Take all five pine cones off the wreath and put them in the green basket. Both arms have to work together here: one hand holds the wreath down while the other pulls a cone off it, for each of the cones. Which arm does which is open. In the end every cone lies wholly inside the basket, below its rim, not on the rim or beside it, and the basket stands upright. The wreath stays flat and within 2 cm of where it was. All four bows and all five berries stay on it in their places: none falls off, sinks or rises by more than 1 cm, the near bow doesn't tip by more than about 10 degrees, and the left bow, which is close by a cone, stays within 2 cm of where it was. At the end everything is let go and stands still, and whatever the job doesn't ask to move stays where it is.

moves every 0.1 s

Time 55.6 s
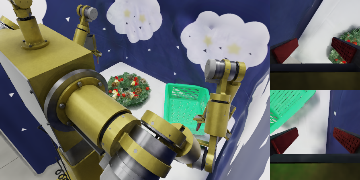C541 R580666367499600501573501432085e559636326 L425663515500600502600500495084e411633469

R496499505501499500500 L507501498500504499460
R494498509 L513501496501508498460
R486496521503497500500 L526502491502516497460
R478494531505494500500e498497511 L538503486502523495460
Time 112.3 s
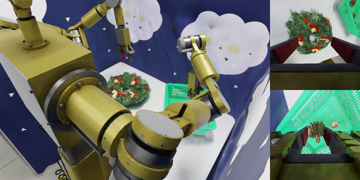C541 R583667430515599505427515434035e566600353 L488644490516597480557475422082e413600495

R501512501
R502525501
R504537501
R503544501e489527498
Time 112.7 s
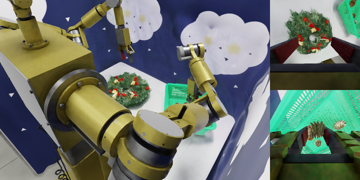C541 R585679431515599505427515434035e565605352 L488644490515597480557475422082e413600495

R503546502e487528499
R501538501
R501527500501500500490
R501518500501500500519
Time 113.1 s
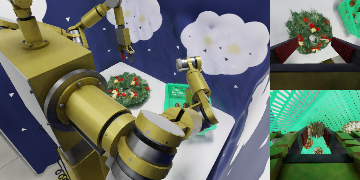C541 R586693432515599506427515434035e561612352 L488644490515597480557475422082e413600495

R501514499500500500519
R501507500499500500515
hold
hold
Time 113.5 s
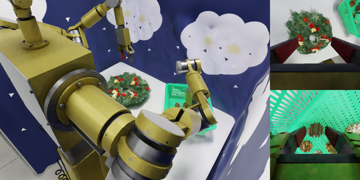C541 R586697431515599505426515434051e560613352 L488644490515597480557475422082e413600495

hold
hold
R499495500
R499489500
R498477500
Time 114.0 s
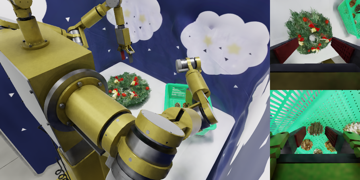C541 R586693431516599505427515433051e561611352 L488644490515597480557475422082e413600495

R497467499
R497459500
R497454500e502488504
R495453507500499502531e498479513
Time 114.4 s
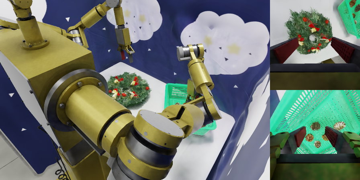C541 R585678430515599504426514434051e563607353 L488644490515597480557475422082e413600495

R492453514499498504531
R493458517499499504523
R494465519499499504506
R496476513
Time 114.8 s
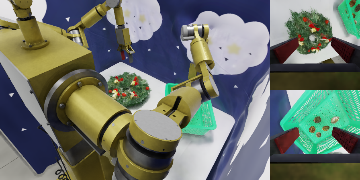C541 R582660436509600503427509432082e559590362 L488644490515597480557475422082e413600495

R497483509500499501500
R498494504
R499498502
hold
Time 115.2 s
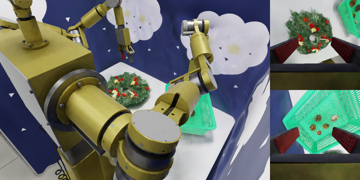C541 R581656439508600503428508431082e556585365 L488644490515597480557475422082e413600495

hold
hold
hold
hold
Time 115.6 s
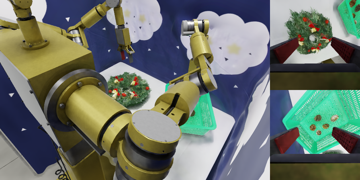C541 R581656439508600503428508431082e556585365 L488644490515597480557475422082e413600495

hold
hold
hold
hold
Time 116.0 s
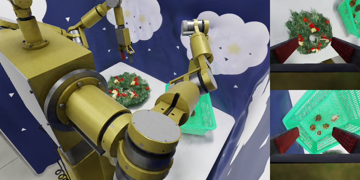C541 R581656439508600503428508431082e556585365 L488644490515597480557475422082e413600495

hold
hold
hold
hold
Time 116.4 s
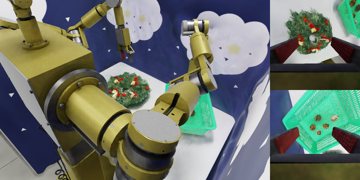C541 R581656439508600503428508431082e556585365 L488644490515597480557475422082e413600495

done
